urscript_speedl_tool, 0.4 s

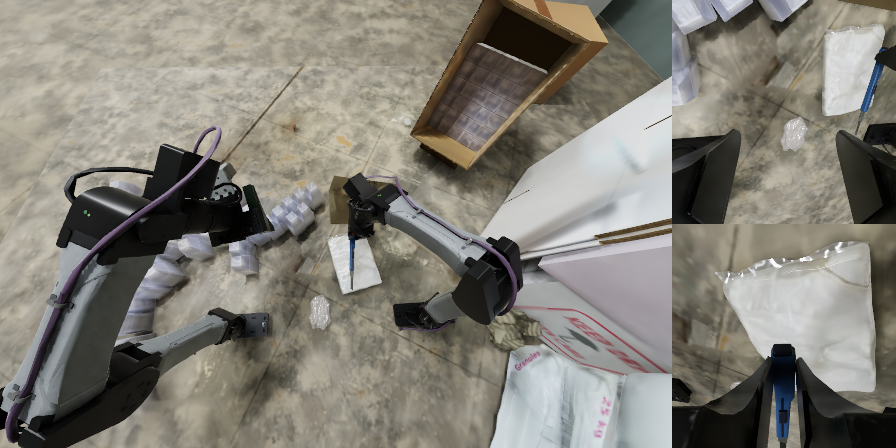R 75 640 203, -19 98 10, 98 20 -6, 18. L -183 449 154, 21 90 39, 94 -30 18, 77. Camera 742, 2 93 36, 100 -3 0

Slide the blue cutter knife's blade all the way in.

speedl(in_tool([0.014, -0.013, -0.029, 0.26, -0.11, -0.22]), a=5) # right
rq_move(255) # right
speedl(in_tool([-0.062, 0.095, 0.028, -0.13, -0.05, -0.18]), a=5) # left
rq_move(46) # left
